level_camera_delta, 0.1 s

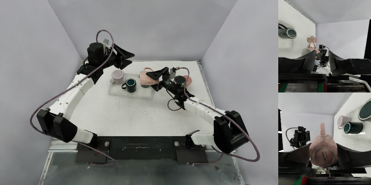R 62 589 454, -70 7 71, 14 99 4, 81. L -50 472 504, 69 23 69, 31 -95 1, 46. Camera 858, 0 86 51, 100 0 0

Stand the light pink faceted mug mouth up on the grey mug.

R491458515510509521483 L500500500500500500501
